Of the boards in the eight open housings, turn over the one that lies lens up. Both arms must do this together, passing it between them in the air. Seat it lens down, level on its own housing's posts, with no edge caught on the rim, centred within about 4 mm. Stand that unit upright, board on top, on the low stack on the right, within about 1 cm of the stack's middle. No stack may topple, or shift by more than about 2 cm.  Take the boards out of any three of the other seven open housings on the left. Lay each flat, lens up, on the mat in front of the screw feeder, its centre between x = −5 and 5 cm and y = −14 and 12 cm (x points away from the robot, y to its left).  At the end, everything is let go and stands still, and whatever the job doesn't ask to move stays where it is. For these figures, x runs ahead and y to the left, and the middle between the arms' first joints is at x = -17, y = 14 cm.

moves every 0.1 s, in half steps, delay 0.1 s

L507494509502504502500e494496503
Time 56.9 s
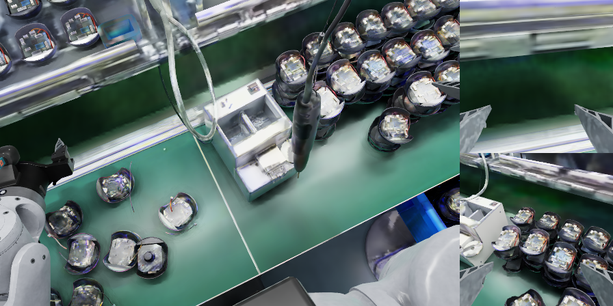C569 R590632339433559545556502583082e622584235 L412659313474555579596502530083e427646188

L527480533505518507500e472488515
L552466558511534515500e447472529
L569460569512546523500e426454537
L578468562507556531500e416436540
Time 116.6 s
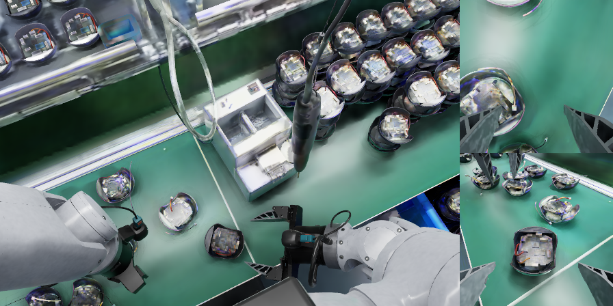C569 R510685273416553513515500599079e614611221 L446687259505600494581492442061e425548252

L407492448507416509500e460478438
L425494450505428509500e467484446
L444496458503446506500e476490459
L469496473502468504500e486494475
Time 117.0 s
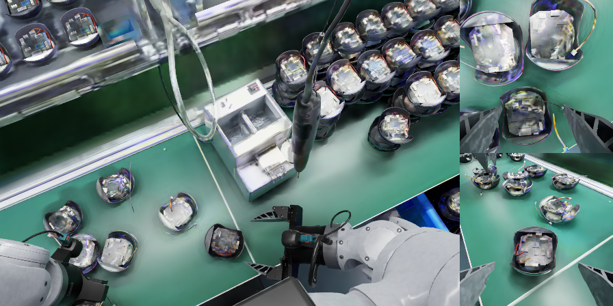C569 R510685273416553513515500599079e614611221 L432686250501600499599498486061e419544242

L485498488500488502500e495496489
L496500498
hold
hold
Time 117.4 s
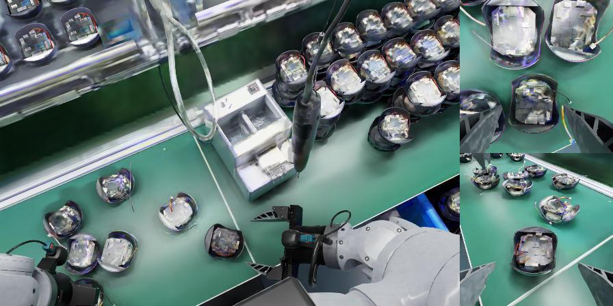C569 R510685273416553513515500599079e613612220 L429685248500600499600500495061e417544240

hold
R486510503500502500500e485522488
R445524508498506498500e451570469
R402524518500510502500e418610459
R397502524501508508500e418598472
R442492516501504506500e455550489
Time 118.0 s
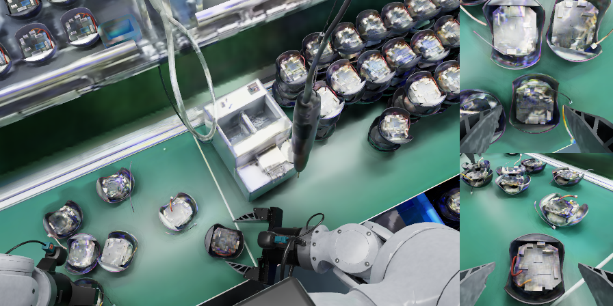C569 R498689274418555515518500598079e605623216 L429686248500600499600500495061e417544240

R481494510
hold
hold
hold
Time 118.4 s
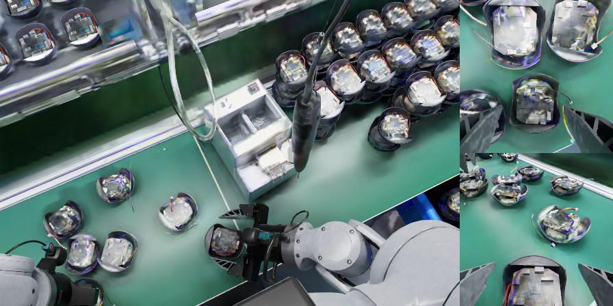C569 R493689275417553517519500598079e600628214 L429686248500600499600500495061e417544240

hold
R498512500500504500500
R496522498500506500500
R490526497
R486526501
R483522504
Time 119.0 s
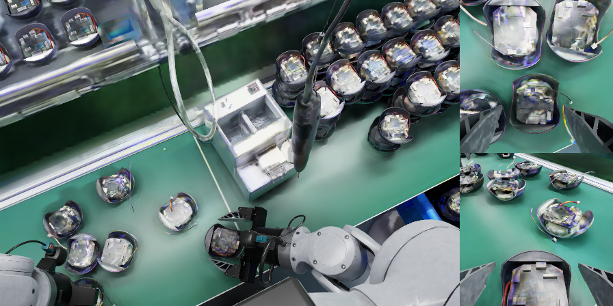C569 R492693275418554519522500598079e598630214 L429686248500600499600500495061e417544240

R483520504
R490510503500500502495
R496504502500500502495
R500502500500500500492
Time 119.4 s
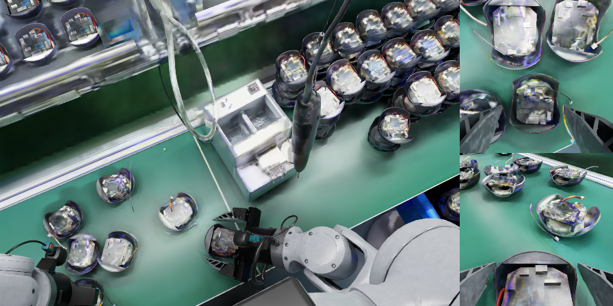C569 R490696276417553519522500598076e596633215 L429686248500600500600500495061e417544240

R500500500500500500494
R500500500500500500490
R500500500500500500493
R498500500500500500489
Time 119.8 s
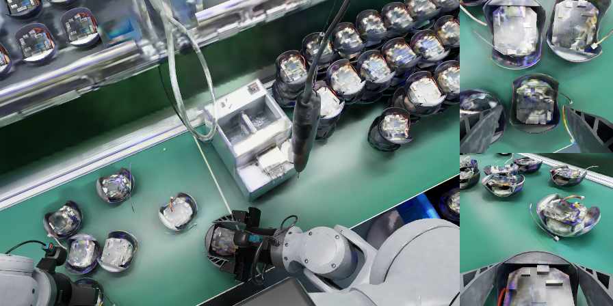C569 R490696276417553519522500598066e596633215 L429686248500600500600500495061e417544240

R498502500500500500490
R500492502500500500491
R500480502
R514466503500498500490
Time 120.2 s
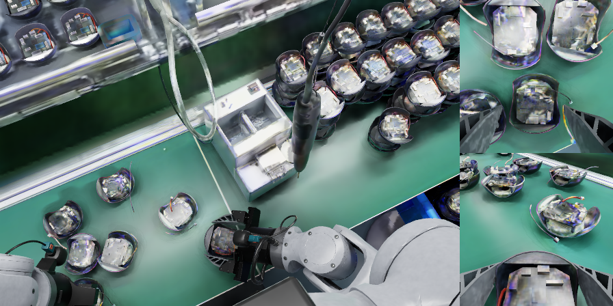C569 R489695276417553519522500598065e596632215 L429686248500600500600500495061e417544240

R530460505500496500490
R555456512500494500490
R569450513500492500490
R583446516502490498490
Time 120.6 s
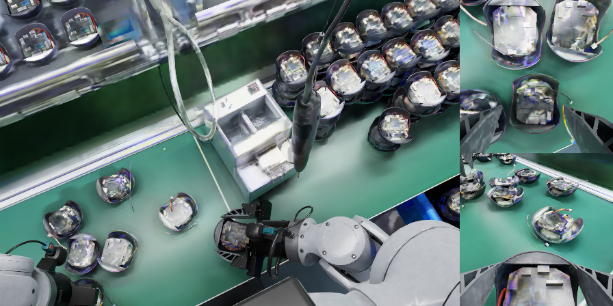C569 R496686278416552516520501598065e601626215 L429686248500600500600500495061e417544240

R587442515500490498490
R591444517500492496490
R591444517502492496490
R591444517502492496490
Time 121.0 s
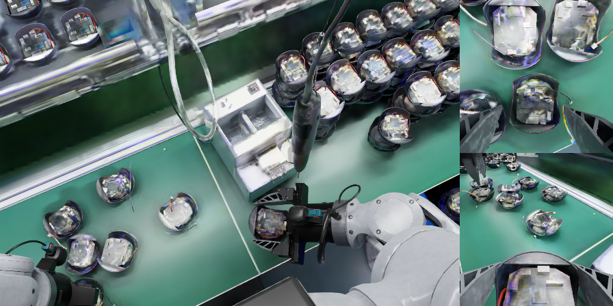C569 R515673282415552511513500599065e609613215 L429686248500600500600500495061e417544240

R593444517500492496490
R587448519500492498490
R582454520500492498490
R569462517500492498490
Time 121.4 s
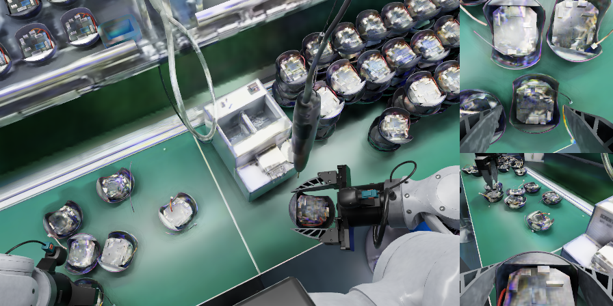C569 R530662284415552505507501600065e612604213 L429686248500600500600500495061e417544240

R557468514502492496490
R541478510502494498490
R529484509
R514492503
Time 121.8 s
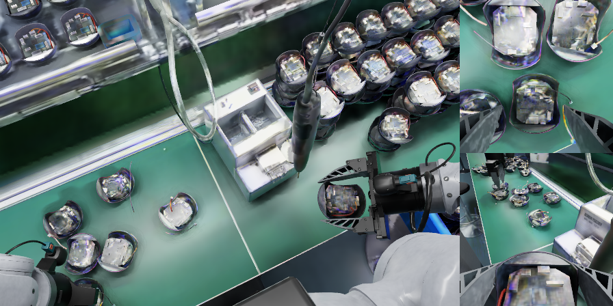C569 R540656287415553502502500600065e613602214 L429686248500600500600500495061e417544240

R504498500
hold
hold
R504502504e505500509
R515508514498500502490e510502519
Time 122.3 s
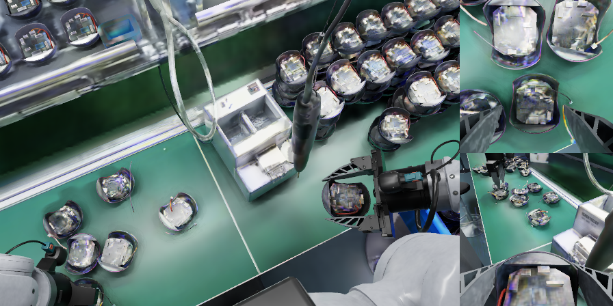C569 R541656287415553502502500600065e613602215 L429686248500600500600500495061e417544240

R529516527496500502490e517504534
R542524542494502503490e521508546
R550528557496504504490e524508559
R561530569496506502490e525506569
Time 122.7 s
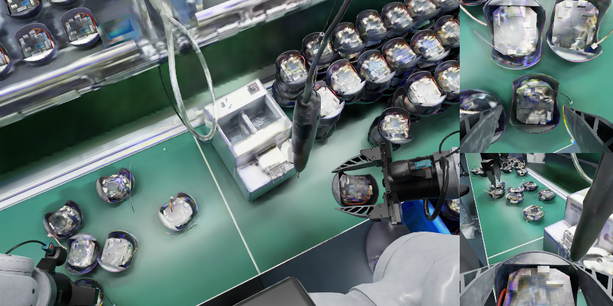C569 R548659294414551502504503600065e616602221 L429686248500600500600500495061e417544240

R567530577496506502490e524502577
R572528586498506500490e522502583
R573524592500508498490e518498584
R571516596502508496490e514496582
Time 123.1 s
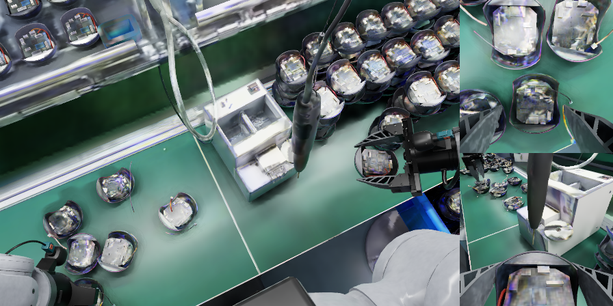C569 R564665312414550507510505599065e620602237 L429686248500600500600500495061e417544240

R567510591503508494490e508494577
R560502584505508494490e505492569
R551498572506506497490e502492559
R539498554504504496490e499492546
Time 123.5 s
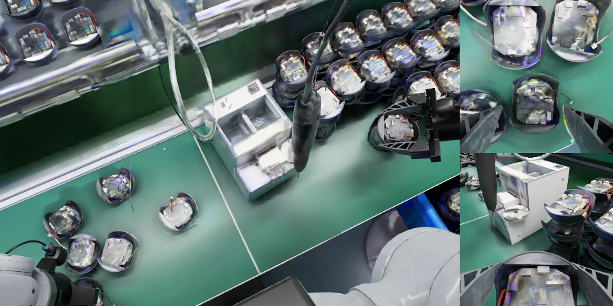C569 R575666326415552512515502599065e622601248 L429686248500600500600500495061e417544240

R523498534e499494528
R507498515e499498512
R499498506
hold
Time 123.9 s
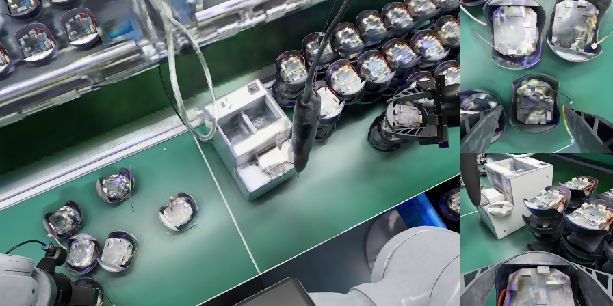C569 R579666332416553514517500599065e622601254 L429686248500600500600500495061e417544240

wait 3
R500502500
R500506500
R500510500
R500510500
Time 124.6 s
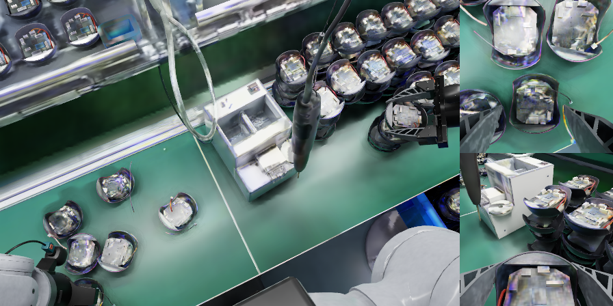C569 R579667332416553514517501599065e622601254 L429686248500600500600500495061e417544240

R500506500
R500504502e501486506
R500504502e501484508
R502510498
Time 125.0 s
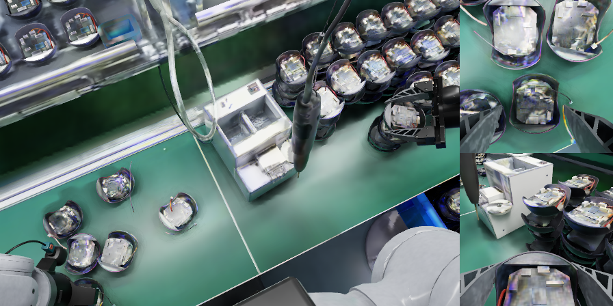C569 R579668332416553514517500599065e622600255 L429686248500600500600500495061e417544240

R502508500
R500506500
R500504500
R500504500
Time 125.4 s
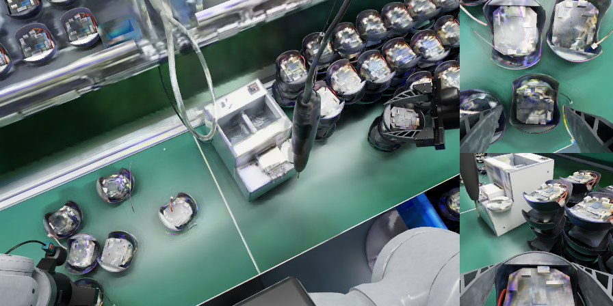C569 R579669332416553514517501599065e622599256 L429686248500600500600500495061e417544240

R500506500
R500500500
R500500500
hold
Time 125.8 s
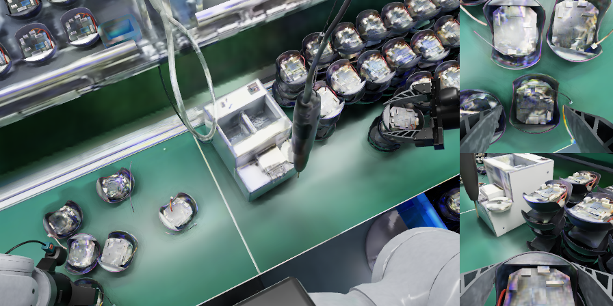C569 R579669332416553514517500599065e622599256 L429686248500600500600500495061e417544240

hold
hold
R500502498500500500514
R500502500500500500514
R500500500500500500510
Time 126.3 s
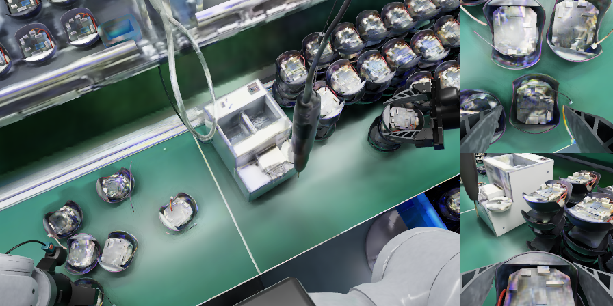C569 R579669332416553514517500599072e622599256 L429686248500600500600500495061e417544240

hold
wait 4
R500486500
R500472500
R500466496
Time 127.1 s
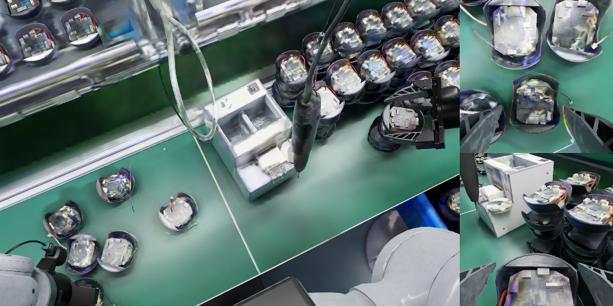C569 R579668332416553514517501599078e622599256 L429686248500600500600500495061e417544240

R503466490502500502500
R503466488502500504460
R503468490502502504460e504484484
R501466490502502504469e503480486
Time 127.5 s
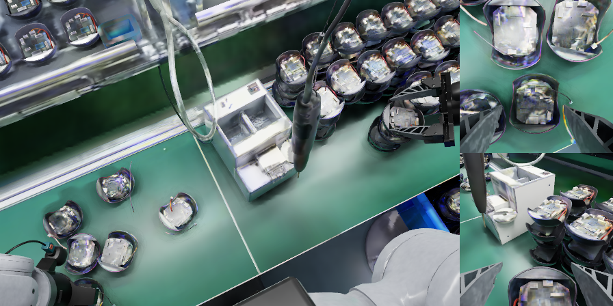C569 R579661331415551514517500599055e622598252 L429686248500600500600500495061e417544240

R503470486500500502488
R503482492
R500492498
hold
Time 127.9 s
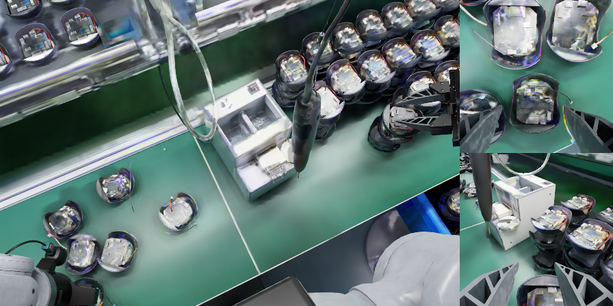C569 R579656329415550515517500599034e623596249 L429686248500600500600500495061e417544240

hold
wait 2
L501516488500504500500
L504534476500510500500
L504546476498506500500
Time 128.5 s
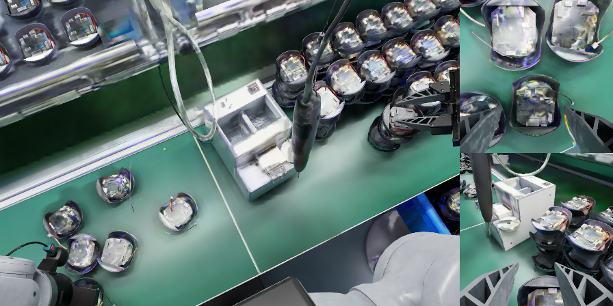C569 R579656329415550515517500599034e623596249 L429687247500600501600500492061e417545241

L503548488
L502530496500500500476
L504510498500500500476
L502500500500500500486
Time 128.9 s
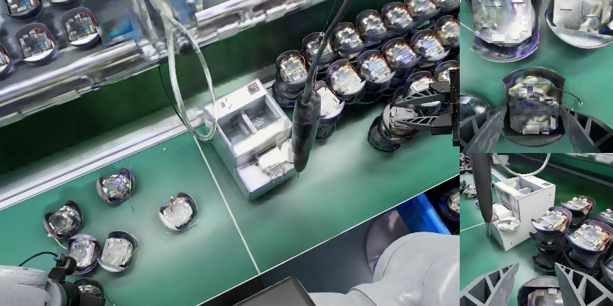C569 R579656329415550515517500599034e623596249 L429695245500600500600500491048e414553245

L502500500500500498492
L502500500500500500492
L500500500500500500492
hold
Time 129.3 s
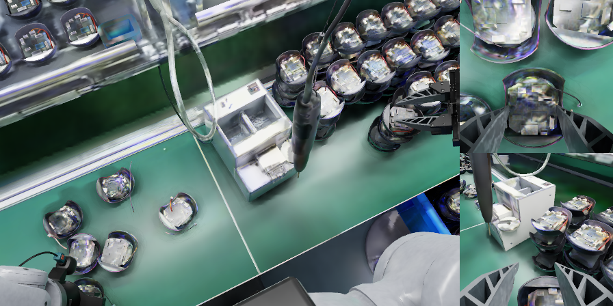C569 R579656329415550515517500599034e623596249 L429695245500600500600500491045e414553245

hold
hold
hold
L500474500
L500448500
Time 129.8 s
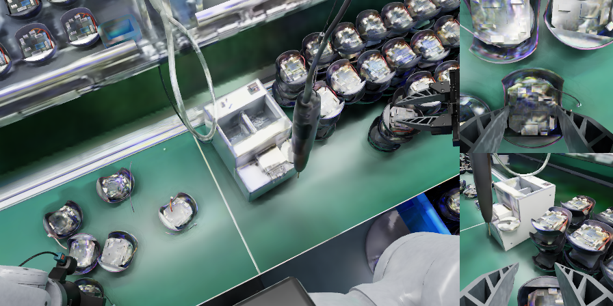C569 R579656329415550515517500599034e623596249 L430693245501600500600499491045e414551243

L507454509507510489490
L515474514514518477490
L521484514517518476490
L524484521519516476490
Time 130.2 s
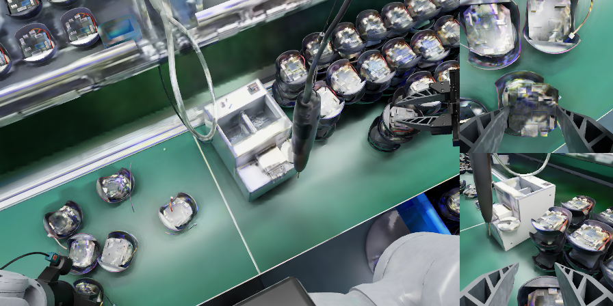C569 R579656329415550515517500599034e623596249 L434686247514599507597487479045e414545237

L534484526521516476490
L537486528521516476490
L545486529523516476490
L547486533526514479490
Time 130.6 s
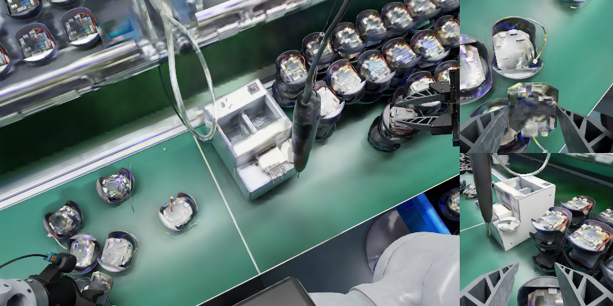C569 R579656329415550515517500599034e623596249 L442683253533593519590475463045e411546232

L553488532526512479490
L557488534528512479490
L559486536530512479490
L559486536530510481490
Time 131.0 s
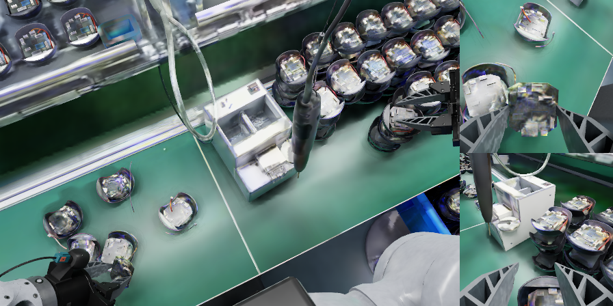C569 R579656329415550515517500599034e623596249 L452680259547583531582472451045e407550230

L559486536532508481490
L559486536534506481490
L555488534532504483490
L555488532532504483490
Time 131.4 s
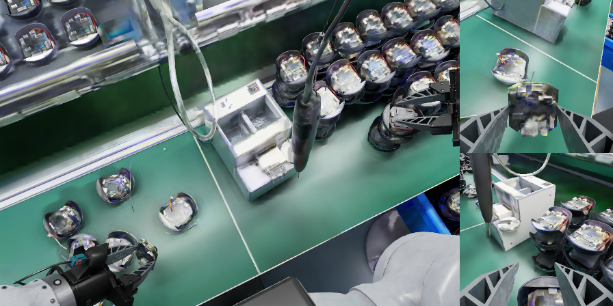C569 R579656329415550515517500599034e623596249 L465677267560565548575476438045e401561229

L553486530534502483490
L550488527536500486490
L544488525534498485490
L540488524534498485490
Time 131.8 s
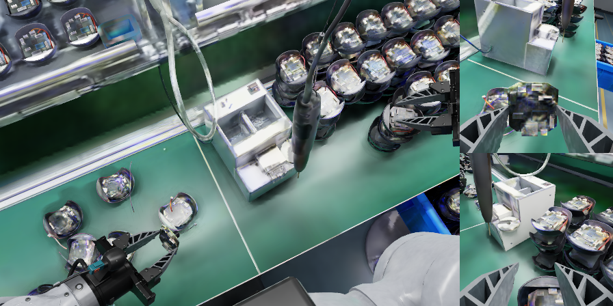C569 R579656329415550515517500599034e623596249 L474674273566547559572485432045e397573228

L523494514519498492490
L519494510519496492490e487554471
L522488516527496491490e488564465
L515496512519496492490
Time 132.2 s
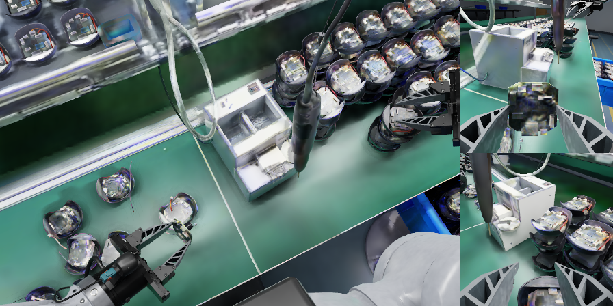C569 R579656329415550515517500599034e623596249 L480671276568530567571493430045e394584226

L513494509517496494490
L513490511521496494490
L513494507519496494490
L509498507515496495490e500538480
